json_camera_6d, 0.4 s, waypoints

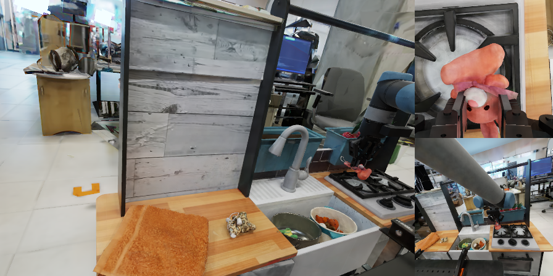R 514 87 784, -14 92 36, -95 -3 -30, 23. Camera 490, 15 -92 -35
{"arm": {"position": [0.514, 0.087, 0.784], "rotation": [0.265, 0.388, -0.883, -0.954, -0.031, -0.300], "gripper": 0.023}}

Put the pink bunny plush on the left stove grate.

{"arm": {"position": [0.513, 0.103, 0.789], "rotation": [0.269, 0.380, -0.885, -0.953, -0.028, -0.302], "gripper": 0.045}}
